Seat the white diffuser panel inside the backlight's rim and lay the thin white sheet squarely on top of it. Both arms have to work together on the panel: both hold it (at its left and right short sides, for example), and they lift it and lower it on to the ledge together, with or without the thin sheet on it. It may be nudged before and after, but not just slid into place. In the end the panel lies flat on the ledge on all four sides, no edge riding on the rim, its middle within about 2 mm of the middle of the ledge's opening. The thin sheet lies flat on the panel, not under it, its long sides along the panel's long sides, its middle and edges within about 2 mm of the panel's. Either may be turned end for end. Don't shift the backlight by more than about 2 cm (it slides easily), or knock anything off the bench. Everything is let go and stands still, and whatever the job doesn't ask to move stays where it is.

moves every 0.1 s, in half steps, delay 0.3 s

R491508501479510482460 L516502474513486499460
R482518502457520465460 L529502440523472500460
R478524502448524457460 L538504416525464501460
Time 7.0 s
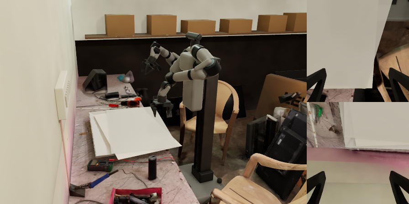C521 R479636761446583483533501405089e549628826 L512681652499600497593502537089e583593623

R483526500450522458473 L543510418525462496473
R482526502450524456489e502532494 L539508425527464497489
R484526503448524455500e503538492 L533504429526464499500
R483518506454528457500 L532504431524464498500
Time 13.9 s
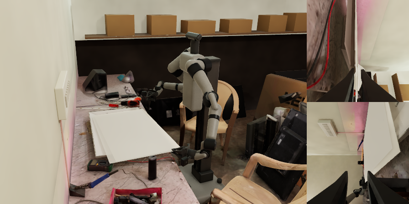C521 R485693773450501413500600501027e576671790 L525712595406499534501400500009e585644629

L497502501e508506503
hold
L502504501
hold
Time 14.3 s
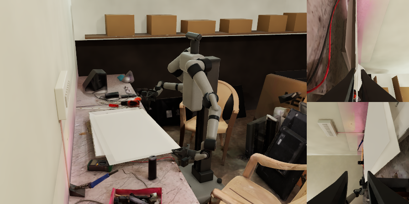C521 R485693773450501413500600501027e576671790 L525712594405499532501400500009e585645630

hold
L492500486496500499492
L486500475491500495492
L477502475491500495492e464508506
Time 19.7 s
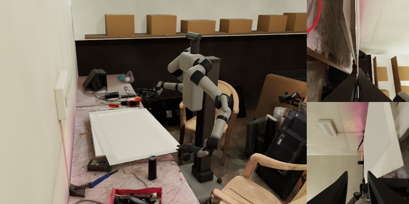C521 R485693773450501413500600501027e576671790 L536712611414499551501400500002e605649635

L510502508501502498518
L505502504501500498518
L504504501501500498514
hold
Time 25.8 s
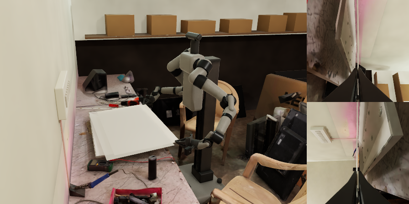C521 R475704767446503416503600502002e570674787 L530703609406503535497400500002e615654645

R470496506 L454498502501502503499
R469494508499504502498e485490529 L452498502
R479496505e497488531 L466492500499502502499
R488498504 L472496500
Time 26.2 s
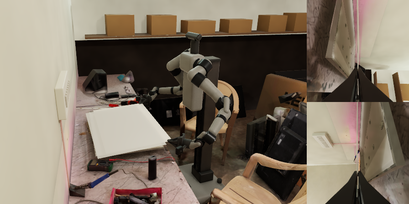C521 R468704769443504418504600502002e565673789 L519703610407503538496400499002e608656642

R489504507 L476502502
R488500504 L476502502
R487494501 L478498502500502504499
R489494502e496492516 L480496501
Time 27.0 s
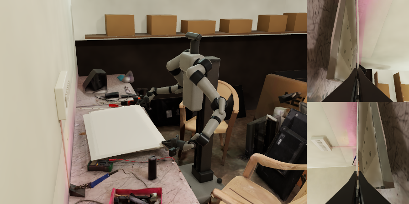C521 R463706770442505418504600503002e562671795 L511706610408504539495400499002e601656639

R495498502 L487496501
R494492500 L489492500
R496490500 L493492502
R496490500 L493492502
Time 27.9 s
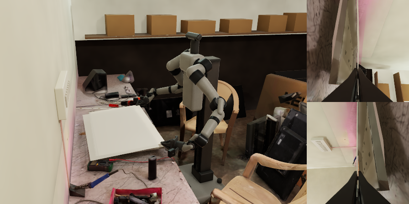C521 R463708770442504419504600502002e561670796 L510707610408504540496400499002e599656639

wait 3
R496506505 L494506504501502498499
R495512509501502498498 L490512505
R494512504 L493514502501502496499
R497514501501500496498 L499512497
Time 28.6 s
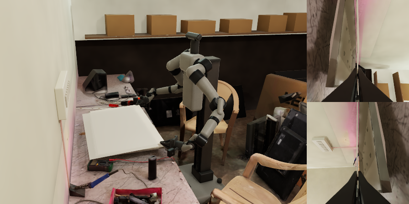C521 R462707771442503419503600501002e561670796 L509706610408502540497400499002e598656639

R492508499 L493506495
R488506498 L491506495
R486506497 L489504494
R489506496 L489502494
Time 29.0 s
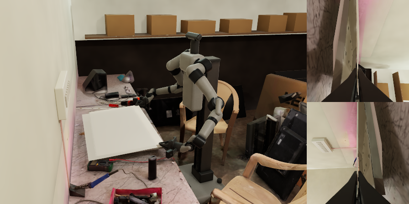C521 R461708771441503419504600501002e559670797 L507708610409503540496400498002e595655638

R494504498 L495502496
R498504499
R500506500501500498514 L501502498
R500506500501500498509
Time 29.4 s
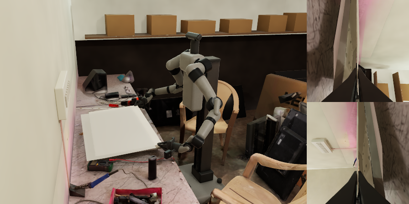C521 R459709771442503419504600501002e557670797 L505709610409503540496400498002e593655637

R502506501503500499506
R502508505 L501502496
R500506504 L503502497
R501504503 L503502497
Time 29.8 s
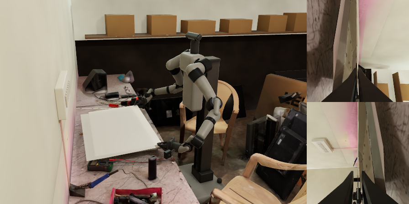C521 R459708770442503419504600501011e557670797 L505709610409503540496400498002e592655637

R499504519 L503504499
R498502533 L503504499
R499502544
R500502545
R497496544
R498492540
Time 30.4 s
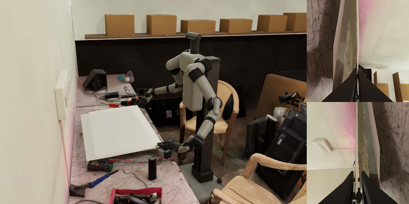C521 R459709774442504419505600501011e556669799 L505709610409503541496400498002e592655637

R501474520510492495500
R504460501522486493500
R502458488528482493500e502482524
R504470482531480492500e495476530
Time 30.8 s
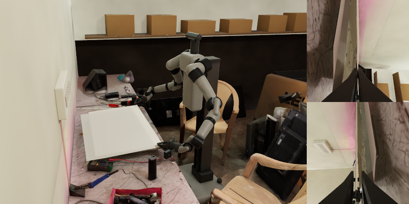C521 R459709782442506419506600503011e553665804 L505709610409503541496400498002e592655637

R509482482533476491500
R511488481532478488500
R506486477531478490500
R502480473532478495500e480464535
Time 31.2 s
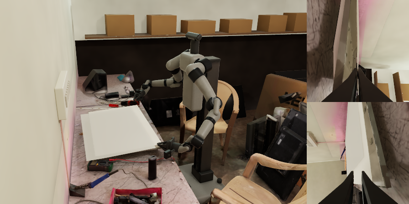C521 R458701781453525415509597524011e552662808 L505709610409503541496400498002e592655637

R502486471533478493489e477450549
R508498473534478489489
R510508474534478489500
R507502469531478490500e458438540
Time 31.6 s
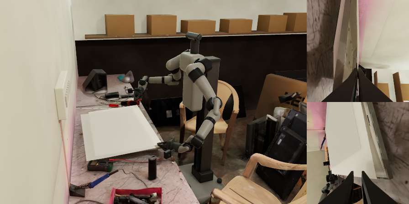C521 R459698777468547418510588547005e548658812 L505709610409503541496400498002e592655637

R501500468533478493500e447420544
R503504474537476492500
R507510470533478491500 L500500500501500498514
R503508469533478493500 L500500500499500497509
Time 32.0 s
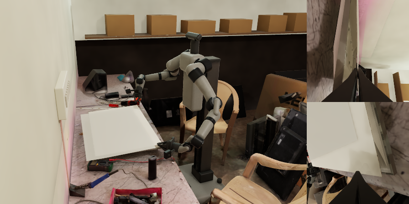C521 R462701771484567428509574567000e541647819 L505709610409503541496400499002e592655637

R497506473522484498500e429412501 L500498500500500500506
R489500479509492503500e458456493 L502500501
R484500479505498504500
R497508480
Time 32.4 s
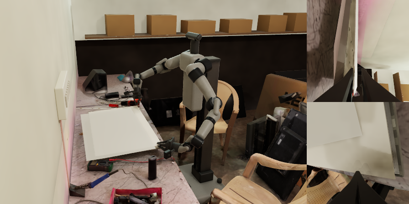C521 R464705764500582443503557582000e528631823 L505709610409504541495400498012e592655637

R493506485
R493506489501498503500
R495506490
R499506491e485484494
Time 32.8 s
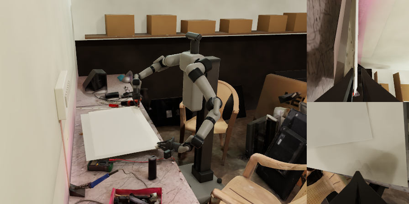C521 R464706761501584446501554584000e523626821 L505709610409504541495400498011e592655637

R501508492503500499500e483478494
R495502492
R485496494
R492498497
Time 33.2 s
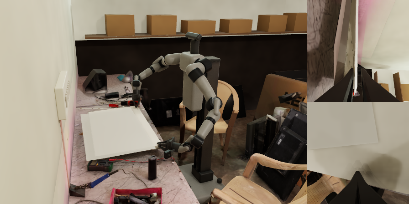C521 R465708758502584447500553585000e521626820 L505709610409504541495400498011e593655637

Re492490497
Re492488497
hold
R496498500
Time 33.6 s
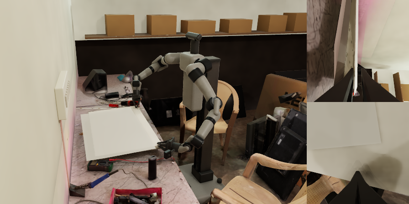C521 R464708758501585447500553585000e520624820 L505709610409504541495400498011e593655637

hold
hold
hold
hold
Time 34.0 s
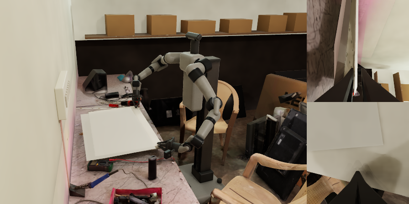C521 R464708757501585447500553585000e519624819 L505709610409504541495400498011e593655637

hold
R500508500
R500518500
R503524499
R505526493e489500490
R507520494e486488491
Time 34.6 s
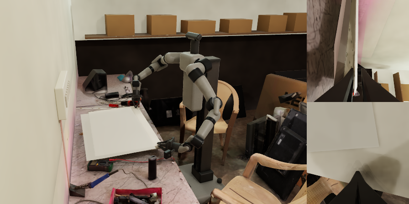C521 R463708758500585448500552585000e519623819 L505709610409504541495400498011e593655637

R497506497
R499506497
R505510498
R508510501e493486495
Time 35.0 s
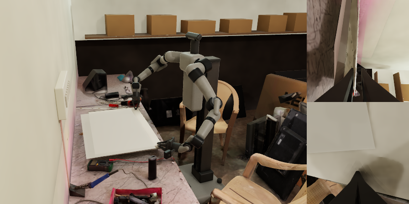C521 R462712759500586448499552586000e517623818 L505709610409504541495400498011e593655637

R509510503e491482497
R511510506
R512510509
R515512510
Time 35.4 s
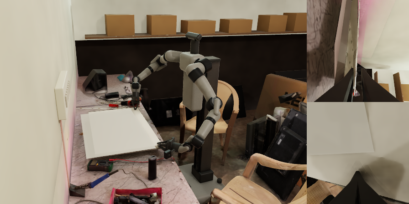C521 R462713759499585448499552585000e517622817 L505709610409504541495400498011e593655637

R516514508
R516516508
R517514506e495492496
R517516506e495492496
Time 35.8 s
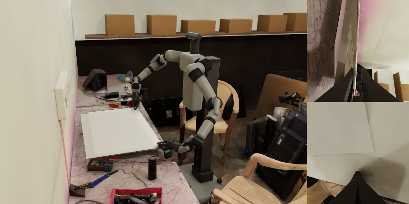C521 R462713759499584446499554584000e516620817 L505709610409504541495400498011e593655637

R516516508
R516518508
R516518508
R515520510504498495500
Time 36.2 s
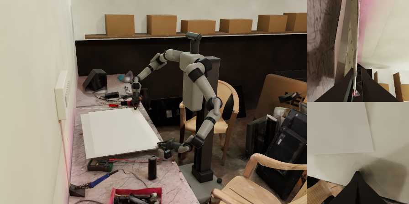C521 R462713759498584446499554584000e516619817 L505709610409504541495400498011e593655637

R515520512504498495500
R512520513
R514520514
R514520514506500496500
R515520512506500496500
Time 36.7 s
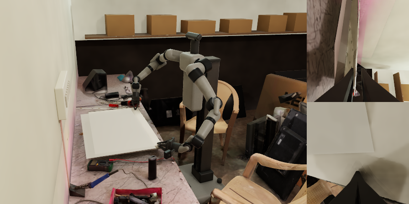C521 R462713759499584445498555584000e515619817 L505709610409504541495400498011e592655637

R515520512505500498500
R517520513505500498500 L506500479
R517518513505500498500 L512500455
R515518510 L506494460
R516518508 L508492454494498498500
R516520508 L508492460
R516518508 L505494463
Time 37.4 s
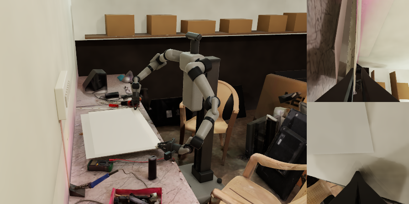C521 R462713759499584445498555584000e515619817 L506710607409503542495400496010e588652634

R516518508 L499494478
R515518510504500495500 L498500489496494499517
R515516510504500495500 L503506491494490493517
R517518513504502495500 L519518490494490487509
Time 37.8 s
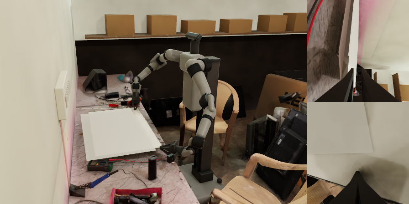C521 R462713759498584446498554584000e516619817 L509709599409504540494400498010e582647631

R515518512 L523520489496494488500
R515518510504500495500 L514516497497494490500
R515518510 L503512499495492492500
R517520513504500495500 L504512500495492492500
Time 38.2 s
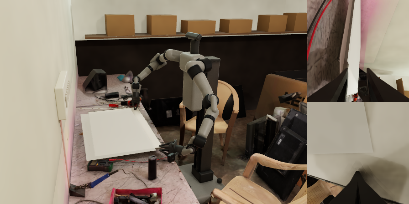C521 R462713759498584446498554584000e516619817 L509709597407508535491400501026e586649632

R515520512 L511524504496492488500
R515520512 L508520503497494490500
R515520512 L503510503
R515518512 L502506501
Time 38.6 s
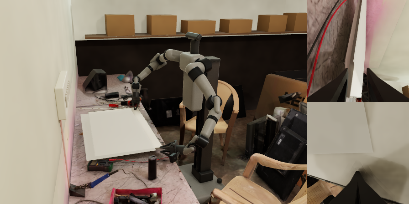C521 R462713759499584446498554584000e516619817 L509710596405515529486401503026e591651634

R515518512
R515518512
R515518512
R515518512
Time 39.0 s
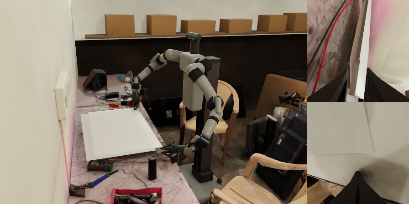C521 R462713759499584446498554584000e516619817 L510712596405517527483402504026e593653635

R515518512
R515518512
R516518519 L489500500
R517520523 L480500501
R519520524 L473500503
R523522524 L471498502
R524522526506500496500 L473504505
R526524529506500496500 L473504505
R524524526506500496500 L472502507
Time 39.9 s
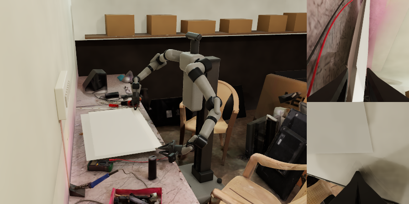C521 R462713759499583444498556583000e516619817 L506711596405517527484401504026e591653635

R523524525508500495500 L472500507
R519516518508500495500 L474502507
R514510514508500495500e495490496 L473502509
R512506509508498495500e493488495 L473502509
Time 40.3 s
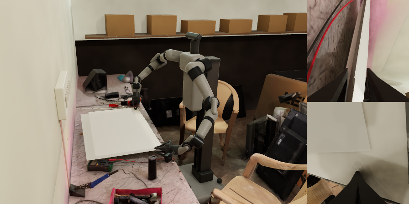C521 R462713760498582443498557582000e516618817 L501712597405517527484401504026e587653635

R505498504506500496500 L473502509
R505488504 L485502507500500500474
R506476502 L494502504500500500474
R494464481 L505496504500502500488
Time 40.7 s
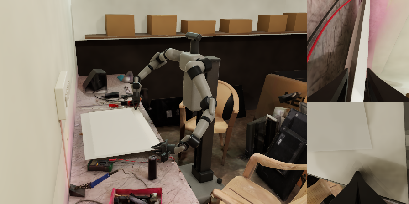C521 R462713761499584446499554584000e515616817 L496712598405517527484401504026e584653635

R477452457 L509492503500502500490
R482464461 L511496506501502498490
R485488450499496497500 L521496506501502498490
R480504446e468518465 L526492510
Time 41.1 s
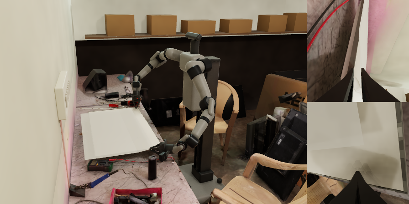C521 R462710762500586449501551586000e515614817 L494711598405516527485401504010e583654636

R478506443499500497500e468512460 L528496510
R483492466 L529498519
R483488483 L530498524
R496494494 L528502523501504496491
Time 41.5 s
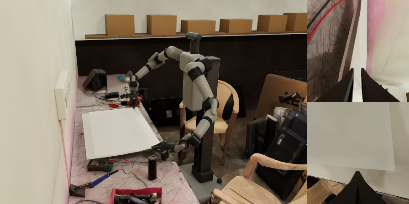C521 R459709753502587450501550587000e511617813 L497709599405516526485401505010e588655637

Re491478490 L521506523501504496491
Re490474488 L512502519
R496492494 L508500518
R495494492 L506500517
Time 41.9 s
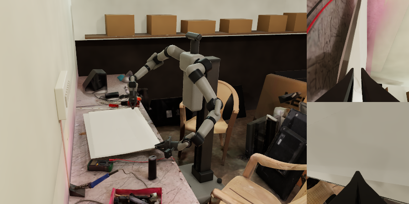C521 R457708751502587450501550587000e509616810 L502708602405517527484401505010e595658640

R504502500 L504502512
R504502500 L501502513
Re490478488 L501500515
Re490476486 L500500517
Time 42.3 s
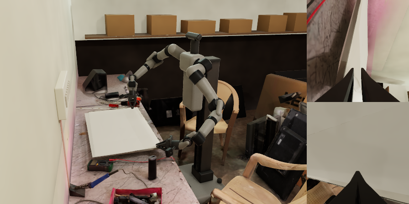C521 R456707751501587450501550587000e508614809 L503708604405518527483402506010e598659642

R493494502 L501502513
R492496499 L502502507
R504504501 L500500504
R506504502
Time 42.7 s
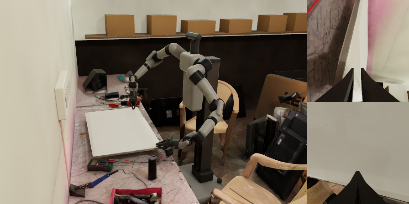C521 R458708750502587450501550587000e507612808 L503708606406518528483402505010e599660643

R503502503e495488492
Re496490492
R496498500
hold
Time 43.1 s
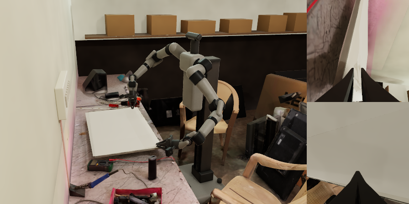C521 R457707750501586450501550586000e507611808 L503708606406518528483402505010e599660643

hold
hold
hold
hold
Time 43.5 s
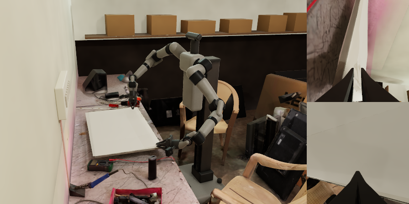C521 R457707750501587450501550587000e506610807 L503708606406518528483402505010e599660643

hold
hold
hold
hold
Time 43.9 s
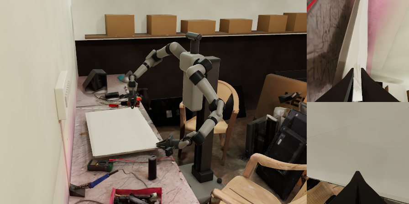C521 R457707750501587450501550587000e506610807 L503708606406518528483402505010e599660643

L503502499500504500491
L504502500
L506500500500504500491
L505498498500504500491
L505500498
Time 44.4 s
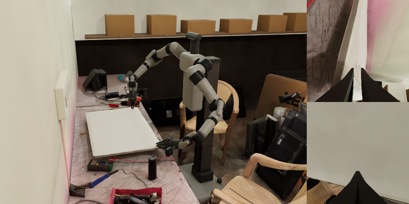C521 R457707750501587450501550587000e506610807 L504708607406517529484401505010e599660643

hold
hold
hold
R500504500
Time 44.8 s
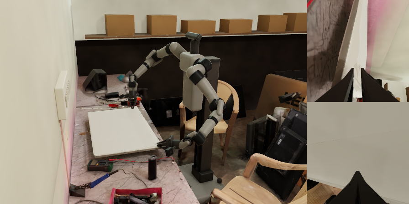C521 R457707750501587450501550587000e506610807 L504708607406517530483401505010e599659642

R500510500
R502510501
R502510501
R500512500
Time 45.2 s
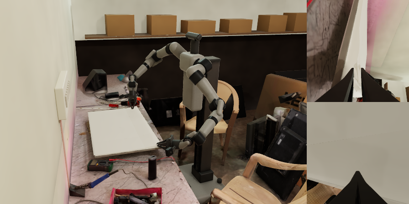C521 R457707750501586450501550586000e506610807 L504708607406517531484401505010e599659642

R499510502e493496489
R502512501e493496489
R502512501
R492502497
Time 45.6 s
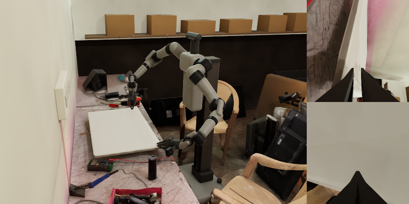C521 R456709750501586449501551586000e506611806 L504708607406517531484401505010e599659642

R494506500
R497510501
R496510500
R496510500
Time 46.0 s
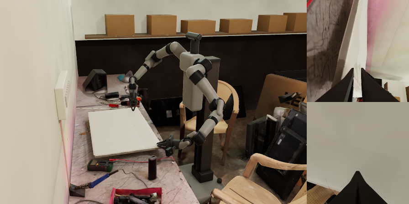C521 R458712750502586449502551586000e505611805 L504708607406517531484401505010e599659642

R497512501
R500500500
R500500500
hold
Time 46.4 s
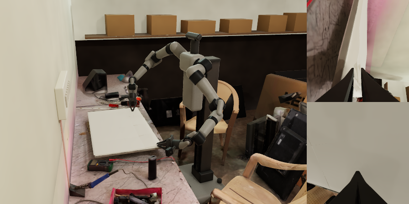C521 R457712750501586449501551586000e505612805 L504708607406517531484401505010e599659642

hold
L500500500500500500514
hold
hold
L500500500500500500491
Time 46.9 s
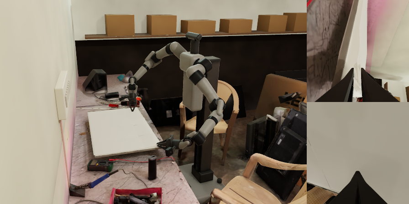C521 R457712750501586449501551586000e505612804 L504708607406517531484401505010e599659642

L500500500500500500490
L500500500500500500495
hold
hold
